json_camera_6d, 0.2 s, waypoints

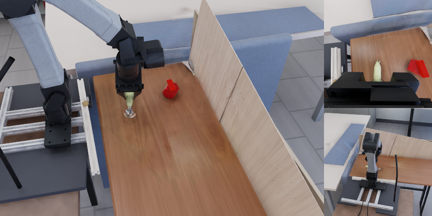R -100 -34 987, -8 26 96, 100 -2 8, 20. Camera 705, 0 -72 -70
{"arm": {"position": [-0.100, -0.034, 0.987], "rotation": [-0.039, -0.965, 0.259, 0.996, -0.018, 0.083], "gripper": 0.020}}

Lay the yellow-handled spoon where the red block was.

{"arm": {"position": [-0.098, -0.035, 1.000], "rotation": [-0.158, -0.959, 0.235, 0.983, -0.129, 0.133], "gripper": 0.000}}
